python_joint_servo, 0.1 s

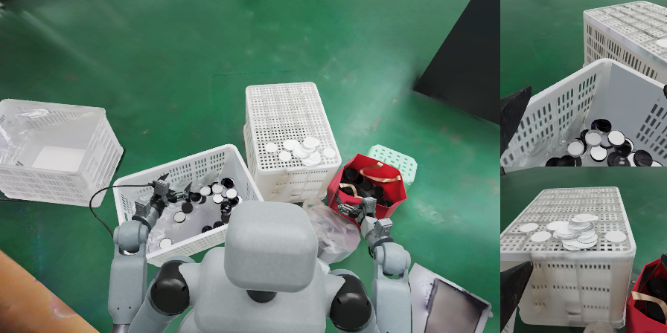R joints -101 62 70 135 41 -33 -23, 418 -323 522, 92 26 -28, 28 -96 0, 101. L joints 98 -63 -72 -134 -38 36 28, 420 324 520, 92 -28 -28, -29 -96 1, 101. Camera -137 33 1496, 54 2 -84, 8 -100 2
right.servo_j([-1.754, 1.076, 1.229, 2.351, 0.708, -0.579, -0.409])
right.gripper.move(0.101)
left.servo_j([1.714, -1.092, -1.250, -2.337, -0.667, 0.626, 0.480])
left.gripper.move(0.101)

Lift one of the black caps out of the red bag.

right.servo_j([-1.732, 1.061, 1.225, 2.347, 0.721, -0.626, -0.383])
right.gripper.move(0.074)
